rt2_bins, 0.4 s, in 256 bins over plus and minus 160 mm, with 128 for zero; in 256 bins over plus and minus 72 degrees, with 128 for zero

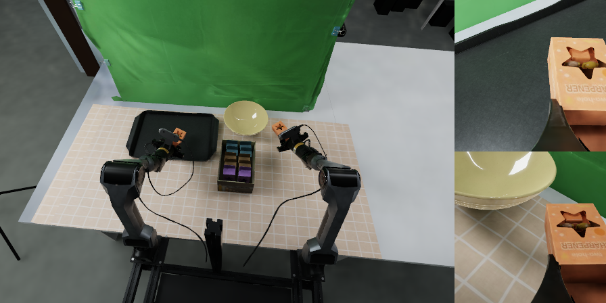R 515 -218 93, 83 33 -44, 47 -84 26, 45. L 431 285 79, 82 -7 -57, -26 -93 -26, 45. Camera -170 11 982, 54 3 -84, 8 -100 2

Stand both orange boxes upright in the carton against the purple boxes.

0 86 152 167 77 134 148 149 100 101 150 175 146 87 150
